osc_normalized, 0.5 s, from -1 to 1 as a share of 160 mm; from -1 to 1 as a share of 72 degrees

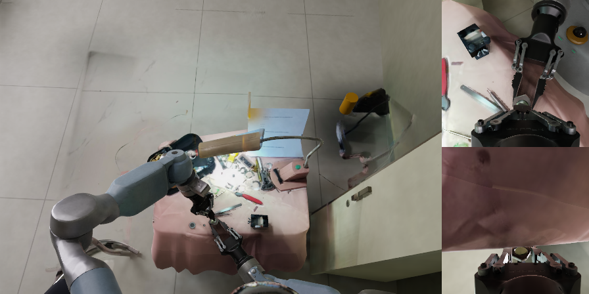R 421 77 11, 79 59 -17, -60 80 -1, 31. L 429 81 25, -28 -38 -88, -80 60 0, 0. Camera 50 53 1289, 47 1 -88, 3 -100 1

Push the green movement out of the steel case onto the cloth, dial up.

[0.000, -0.003, 0.001, -0.001, 0.004, 0.000, 0.70, -0.002, -0.004, -0.004, 0.000, 0.000, 0.000, 1.00]
